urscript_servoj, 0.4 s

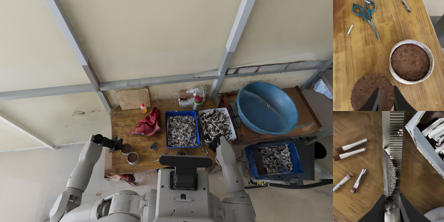R joints 3 -25 9 103 66 -54 93, 453 -271 35, 5 6 -100, 76 -65 0, 15. L joints -18 55 3 -99 7 -3 78, 394 382 123, 0 -68 -74, -100 0 0, 15. Camera -17 54 1432, 49 2 -87, 5 -100 0
servoj([0.0462, -0.4308, 0.1603, 1.7955, 1.1567, -0.9464, 1.6219]) # right
rq_move(214) # right
servoj([-0.3059, 0.9664, 0.0515, -1.7247, 0.1177, -0.0521, 1.3670]) # left
rq_move(211) # left

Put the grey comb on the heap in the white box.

servoj([0.0680, -0.3654, 0.1180, 1.8202, 1.2146, -0.9429, 1.6373]) # right
rq_move(255) # right
servoj([-0.3009, 0.9681, 0.0509, -1.7235, 0.1172, -0.0498, 1.3681]) # left
rq_move(208) # left
